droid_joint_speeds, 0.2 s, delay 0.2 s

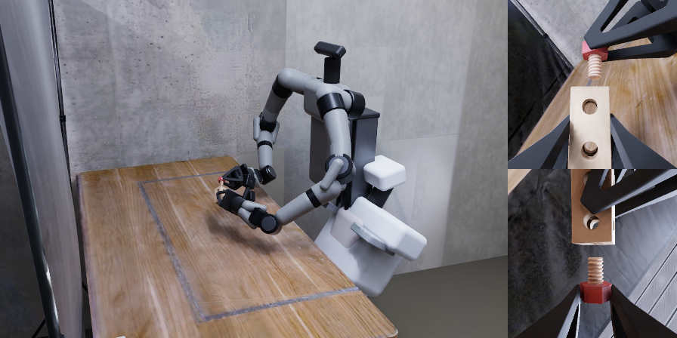R joints -18 39 -76 -104 -121 55 -14, 420 25 154, 89 43 16, -42 62 66, 24. L joints -17 44 -39 -76 8 -61 -29, 443 88 118, 29 -96 1, -76 -23 -61, 29. Camera 892 1711 831, -31 -89 -34, -94 33 0

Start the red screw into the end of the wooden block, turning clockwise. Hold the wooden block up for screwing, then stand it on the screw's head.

[-0.08, -0.08, -0.10, 0.12, 0.06, 0.09, -0.01, 1.00, 0.00, 0.00, 0.00, 0.00, 0.00, 0.00, 0.00, 1.00]
